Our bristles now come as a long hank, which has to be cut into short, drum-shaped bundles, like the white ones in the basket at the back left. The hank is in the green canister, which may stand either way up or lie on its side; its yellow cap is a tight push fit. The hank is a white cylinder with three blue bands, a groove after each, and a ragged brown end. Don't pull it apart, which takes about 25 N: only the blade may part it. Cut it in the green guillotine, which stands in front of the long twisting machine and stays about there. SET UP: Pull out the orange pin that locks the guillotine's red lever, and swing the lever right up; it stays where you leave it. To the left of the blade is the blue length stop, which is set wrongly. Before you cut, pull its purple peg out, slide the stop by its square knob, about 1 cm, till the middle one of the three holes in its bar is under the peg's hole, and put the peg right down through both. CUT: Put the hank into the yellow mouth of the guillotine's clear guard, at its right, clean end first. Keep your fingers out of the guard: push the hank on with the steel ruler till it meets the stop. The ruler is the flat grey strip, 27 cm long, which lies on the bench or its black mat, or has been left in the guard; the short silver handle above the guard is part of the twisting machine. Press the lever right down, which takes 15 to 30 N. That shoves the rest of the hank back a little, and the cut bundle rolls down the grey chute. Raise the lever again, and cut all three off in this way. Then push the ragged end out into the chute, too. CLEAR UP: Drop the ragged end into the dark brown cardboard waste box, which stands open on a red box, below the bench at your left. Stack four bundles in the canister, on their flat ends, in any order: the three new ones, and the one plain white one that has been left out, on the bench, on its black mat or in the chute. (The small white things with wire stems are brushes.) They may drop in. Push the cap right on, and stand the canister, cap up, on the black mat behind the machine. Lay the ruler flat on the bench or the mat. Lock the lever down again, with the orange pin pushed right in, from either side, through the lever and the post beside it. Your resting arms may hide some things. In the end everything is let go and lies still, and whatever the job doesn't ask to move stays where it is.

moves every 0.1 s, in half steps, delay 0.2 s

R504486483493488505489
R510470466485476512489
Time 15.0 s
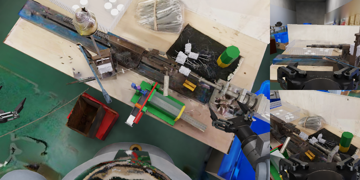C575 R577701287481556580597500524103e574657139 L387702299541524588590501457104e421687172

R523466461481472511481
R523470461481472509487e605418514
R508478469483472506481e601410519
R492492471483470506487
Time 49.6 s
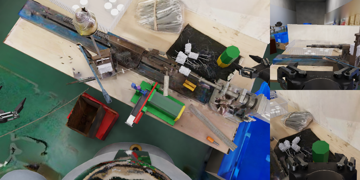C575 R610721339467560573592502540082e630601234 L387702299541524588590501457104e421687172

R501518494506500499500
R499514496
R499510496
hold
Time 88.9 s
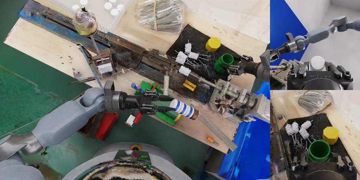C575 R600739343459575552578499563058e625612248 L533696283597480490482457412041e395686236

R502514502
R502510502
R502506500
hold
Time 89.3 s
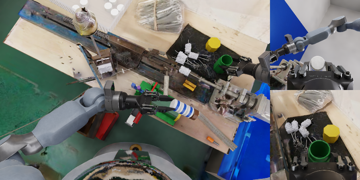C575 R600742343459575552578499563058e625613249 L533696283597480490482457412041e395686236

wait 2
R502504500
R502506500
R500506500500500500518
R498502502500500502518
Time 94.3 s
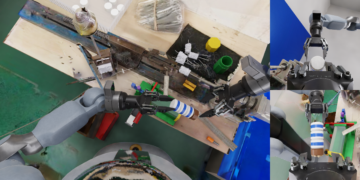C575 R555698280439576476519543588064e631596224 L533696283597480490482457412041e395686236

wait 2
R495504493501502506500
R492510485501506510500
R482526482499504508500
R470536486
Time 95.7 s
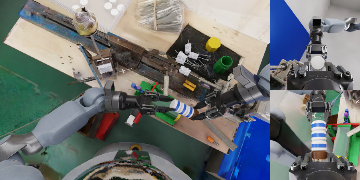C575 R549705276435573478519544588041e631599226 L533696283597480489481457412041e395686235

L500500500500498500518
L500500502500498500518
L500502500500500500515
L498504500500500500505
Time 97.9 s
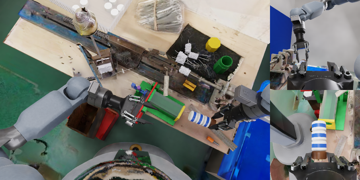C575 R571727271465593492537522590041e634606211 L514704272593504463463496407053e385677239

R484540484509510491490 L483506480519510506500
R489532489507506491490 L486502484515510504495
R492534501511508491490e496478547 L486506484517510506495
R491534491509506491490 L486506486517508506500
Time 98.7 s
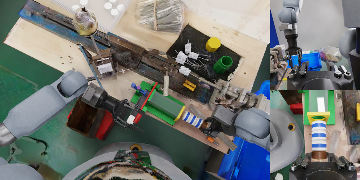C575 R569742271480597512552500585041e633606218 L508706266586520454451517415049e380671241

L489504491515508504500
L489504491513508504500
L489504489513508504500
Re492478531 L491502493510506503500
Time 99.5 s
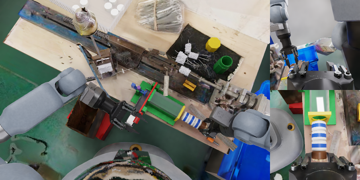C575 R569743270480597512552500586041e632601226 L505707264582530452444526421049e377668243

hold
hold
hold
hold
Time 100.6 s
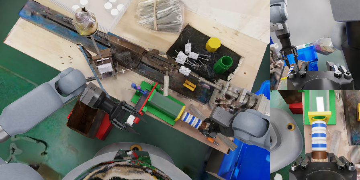C575 R568742271480597513552500586041e631600227 L505707264582530451444526421049e377668243

R489500508e489484536
R485500508
R477502509
R475502509
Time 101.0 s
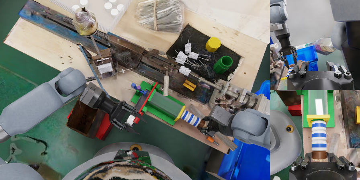C575 R566742273479597514552499585041e630599232 L505707264582530451444526421049e377668243

R466498519e483496553
R459498524e476494566
R457500524
R462500521
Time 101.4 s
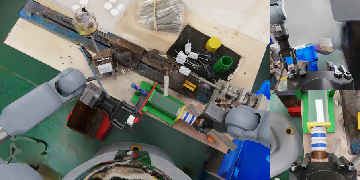C575 R560743276479597513552500585041e627599240 L505707264582530451444526421049e377668243

R468500518
R483500510e484494530
R487500508e482490531
R487500508
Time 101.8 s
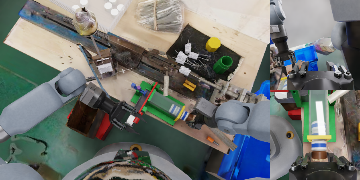C575 R554743279479597514552499585041e624599249 L505707264582530451444526421049e377668243

R487500510
R485500510
R485500508
R485500508e483494524
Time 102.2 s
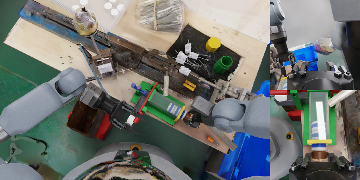C575 R552743280479597513552500585041e621598253 L505707264582530451444526421049e377668243

R487500508e483490524
R495500505
hold
hold
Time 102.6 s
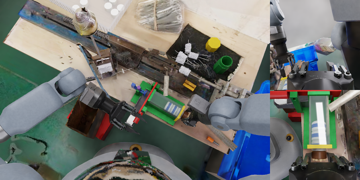C575 R550743282479597513552499586041e619598257 L505707264582530451444526421049e377668243

hold
R500500500500498500518 L489510493513506504494
R500500500500498500518 L476518485527512509494
R500500500500500500515 L474514487534516510492
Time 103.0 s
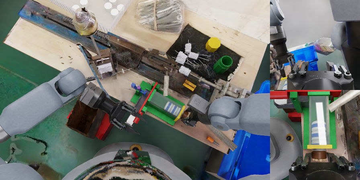C575 R550743282479597513552499586043e619598257 L504709264581533451442528423047e377667243

R502500500498500500505 L479512495534516510495
R507472495 L483510508531516508495
R513442494e511448458 L484510514529516508500
R507446493e505450465 L492506515521510505500
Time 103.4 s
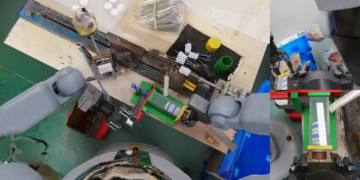C575 R551741282479597513551500586057e619595255 L498712263572550452432540439039e375664245

R506446501499500504492 L496504517519510504500e501486524
R509438509497498508492 L493508521521512505500e502484530
R511436521499498508494 L491506525521512507500
R490448528504500512492 L490510532525514509500
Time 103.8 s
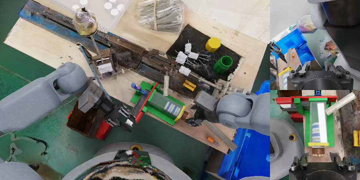C575 R553729282476596511551503586052e621587248 L496714267566561456425545452038e375662248

R468454534506502515493e500480482 L493512537531516508500
R448470535509502519492e500498500 L495510539531516506494
R440484534510502517495 L495508535529516506494e506484531
R452494520508502513500 L499504526521512505500e504478530
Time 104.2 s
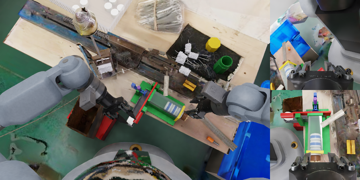C575 R547719289466593515551504586044e622583242 L494717274557574463418548470037e376660253

R450498519508502513500 L499502524519510506500
R438502522510504515500 L496506529521512507500
R438504520508504513500 L499504526521512505500
R436506519508502513493 L501504526521512505500
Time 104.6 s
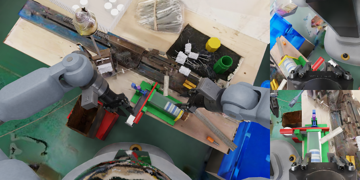C575 R536718295458588524553502585041e621587246 L492719280550582471413547485033e378658258

R432506523508500515493e491540540 L499504526521512507500e506480527
R438510520508500513495e491540538 L503502524521512505500e504474530
R441514524508502511500 L500502528523512505500
R437516524507500509500 L498504531523514507500
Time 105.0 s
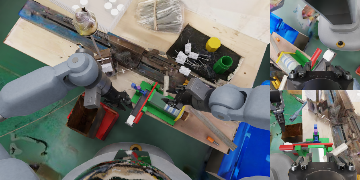C575 R524719300450581530554502584035e619593254 L492720286544588480410544499033e379656262

R442516522505500507500 L501502526521512507500
R448528521503498504500 L505502524521512505500e509484523
R449542523500496498500 L503504526521512507500e505478526
R453542524499494496500 L501502526521512507500
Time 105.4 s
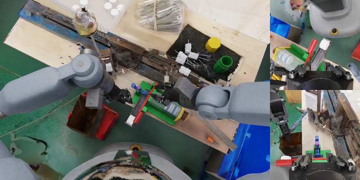C575 R512723305446577533553501584035e614599264 L491721292538592491409539514033e380654265

R474522514 L504502530525514507500
R495510505 L502504534530516510500
L505502536530518510500e514486526
L507502535530520510500e512480527
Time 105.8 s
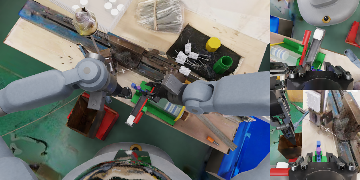C575 R506728308447578532551500586035e607603272 L490722299531595506408528529033e382652269

L503502536530518510500
L505504526525514507500
L505502520519512506500
L507504505508506503500e506480517
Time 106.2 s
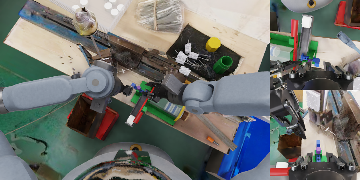C575 R506728308447578532551500586035e607603272 L490722308525594524411513544033e384649273

L507502505506506503500e505474522
L504500514510506503500
L504500514510506503500
L505502507508506503500
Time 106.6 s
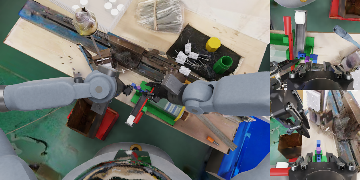C575 R506728308447578532551500586035e607603272 L490722310524592530413507549033e385647275

L505502507510506503500e506484513
L503502510510506503500e506480515
L505500505506504501500
L506500501
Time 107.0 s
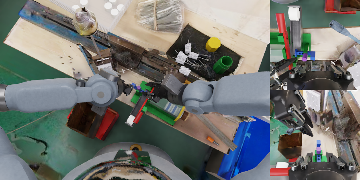C575 R506728308447578532551500586035e607603272 L490723312523591536415501552033e385646276

L506500497
L506500497
L506500497
L504500499
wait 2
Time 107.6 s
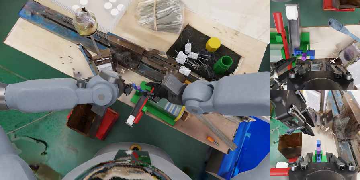C575 R506728308447578532551500586035e607603272 L491723313523590536415500553033e385645277

hold
R490510503
R481520509502502500500
R477528511
R479530511 Le503484510
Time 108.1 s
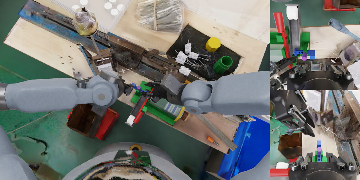C575 R504730309447578532552500586035e606605274 L491723312523590536415500553033e386644277

R487524512 Le504482512
R491516511
R497508506500500500472
R498502502500500500472
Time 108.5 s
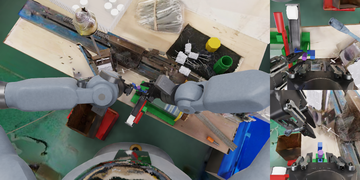C575 R501735310447578532552500586035e602609277 L491723313523590536415500553033e386643278

R502500502500500500481
R500500500500500500493
R500500500500500500493
R500500500500500500493
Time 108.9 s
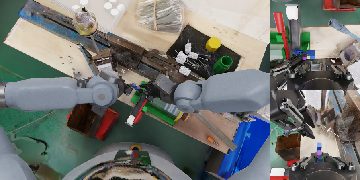C575 R501735311447578532552500586015e602609278 L491723313523590536415500553033e386643278

R500484500
R500468500
R500462500 L512520496
R500468500 L521534493
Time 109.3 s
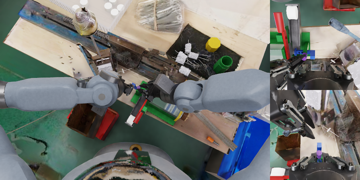C575 R501732311447578532552500586015e602608277 L491723313523590536415500553033e387643279

R500474500 L521542487
R500482500 L509526493
R510488497 L504522499
R517492492 L503520508e509502507
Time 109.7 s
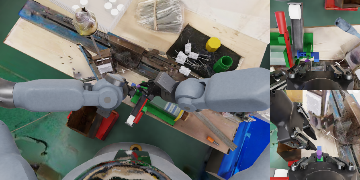C575 R501728310447578532552500586015e604604275 L494729311523590536415500553033e389646280

R519494491 L503522506
R515496492 L501516508
R513496494e518502484 L503514508
R511496494e516502486 L501514504
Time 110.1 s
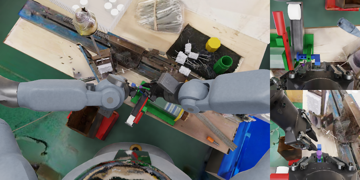C575 R504727309447578532552500586015e606603273 L495732313523590536415501553033e391647281

R505496495 L500514502
L502514502
L502512502
L500508500498500500475
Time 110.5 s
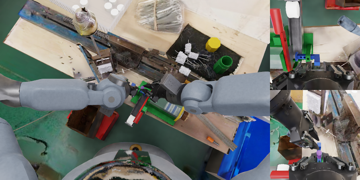C575 R505726308447578532552500585015e608603271 L496734314523590536415500553033e392648281

L498504498498500500475
L500502498500500500483
L500500500500500502493
L500500498500502502493
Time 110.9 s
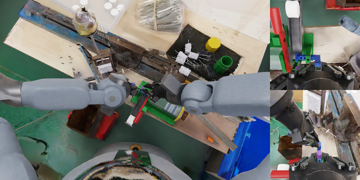C575 R505726308447578532552500585015e608603271 L496735314523590536415501553016e392648281

L500500498500502500492
hold
hold
hold
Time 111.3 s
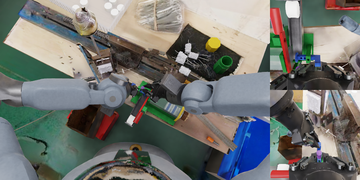C575 R505726308447578532552500585015e608603271 L496735314523590536415501553016e392648281

hold
L494500503
L489500506
L491500505
L491500505
L489500506
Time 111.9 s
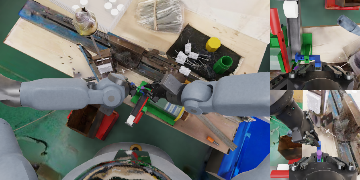C575 R505726308447578532552500585015e608603271 L495735315523590536415501553016e391647280

L491500505
L496500503
hold
hold
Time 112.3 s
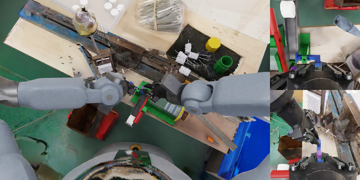C575 R505726308447578532552500585015e608603271 L493735315523590536415501553016e390647280

hold
L502500498
L505500495
L506500497
L504500497
L504500497
L504500497
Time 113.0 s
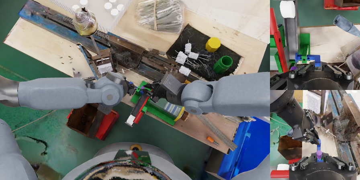C575 R505726308447578532552500585015e608603272 L494735315523590536415500553016e390647280

L504500497
L504500497
L504500497
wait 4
R497502504
R491504507
R489504508
R489504506
R489506508
R489506508
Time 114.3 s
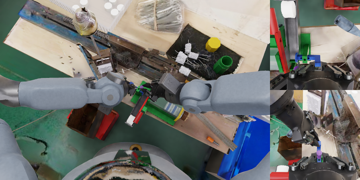C575 R504726309447578532552500586015e607604273 L494735315523590536415500553016e391647280

R491506507
R489504508
R489504508
R493508505
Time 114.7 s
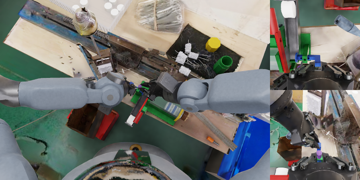C575 R502727310447578532552500586015e605605274 L494735315523590536415500553016e391647280

R498514502
R500512500
R498512500
R498516500
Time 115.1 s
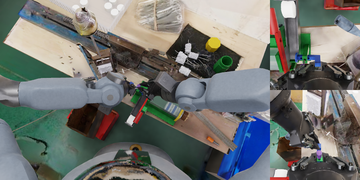C575 R501729311447578532552500586015e604606275 L494735315523590536415500553016e391647280

R500514500
R500514500
R498516500
R500514500
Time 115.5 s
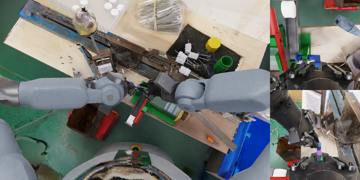C575 R501731311447578532552500586015e604607276 L494735315523590536415500553016e391647280

R500514500
R498514500
R498514500
R498514500
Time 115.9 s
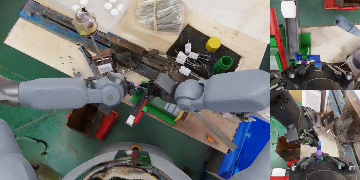C575 R501733311447578532552500585015e603609277 L494735315523590536415500553016e391647280

R498514498
R498512498
R498508498
R498504498
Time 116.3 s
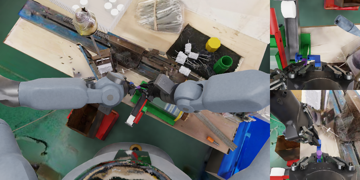C575 R501735311447578533552500585015e602610277 L494735315523590536415500553016e391647280

R500500500
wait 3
R500500500500500500518 L500500500500500500517
R500500500500500500518 L500500500500500500517
R500500500500500500515 L498500500500498500514
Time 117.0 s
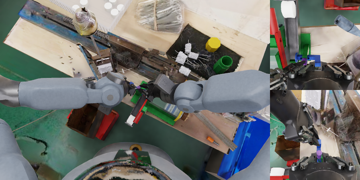C575 R501735311447578533552500585017e602610277 L494735315523590536415500553018e391647280

R500500500500500500505 L496500503500498500505
L499500504
L499500504
L499500504
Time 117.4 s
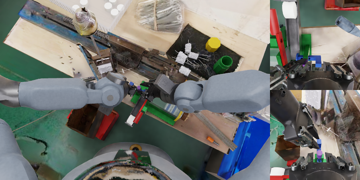C575 R501735311447578532552500586031e604609276 L494735315523591536415501553032e390647280

R515476492 L493482495
R532454482 L490464487
R546446480497500504506 L490456487
R550450483493498509506 L492460489
R554456493493498509500 L493466491
R554458495493498509506 L498476484495498493500
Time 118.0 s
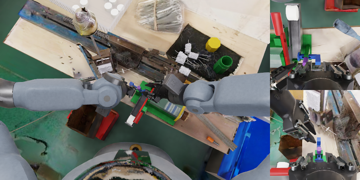C575 R509726307444577530551504586036e611603267 L492729312523591535415501553032e387645279

R556456493491498509505 L501484478490496483500
R556460495493498509500 L501490478489496479500
R559460500493498507507e542492424 L501494476487496479506
R562462498491498507506e540496422 L501492474487496479506
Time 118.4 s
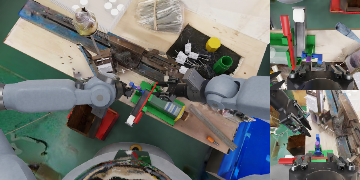C575 R519717305438575523548513587040e620597253 L492725308531590531415512551032e382642275

R559462502493500509500 L499492478487494481500
R561466502493500507507 L499494476487496481500
R564466500491500507506 L501494474487496479500
R563466504493500505500 L497496476487496481500
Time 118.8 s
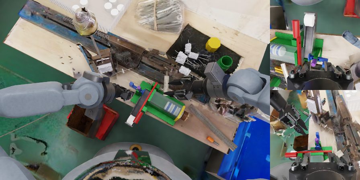C575 R531710303433573516545522587047e627596240 L493724303543587523417529547037e375640267

R565470502493500505506 L499496476487498479500
R566468499491498507505 L497496476485498478500
R567472501491500507500 L491502479485496482500
R567470503489502508500 L493502479488496483505
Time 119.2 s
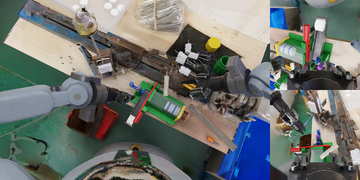C575 R542703301429570509541531586055e630596230 L493723297556581515422546542037e370638260

R568470497487500510500 L497500474485498482505
R567472501491502509500 L493502479487498481500
R569474501491502509500e507514479 L491508481487498481500
R568472497487502510500 L493510477485496480500
